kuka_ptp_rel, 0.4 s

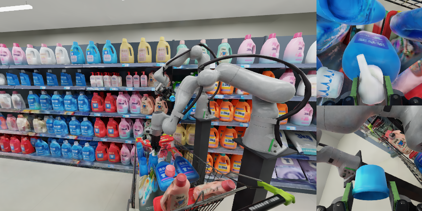R joints -2 5 -21 -138 52 85 -97, 372 -203 1236, -19 93 -32, 64 -13 -76, 53. L joints -40 65 8 -91 -20 160 -33, 565 -61 821, 8 -4 -100, 27 -96 6, 36. Camera 734 706 1394, -24 -94 -23, -97 25 0

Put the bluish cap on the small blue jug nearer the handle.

R: PTP_REL {A1 -0.47, A2 5.05, A3 0.73, A4 2.21, A5 8.44, A6 -2.70, A7 -3.26}
R: GRIP(13.6)
L: PTP_REL {A1 1.51, A2 -0.15, A3 -1.29, A4 -0.03, A5 3.22, A6 0.12, A7 6.44}
L: GRIP(35.5)
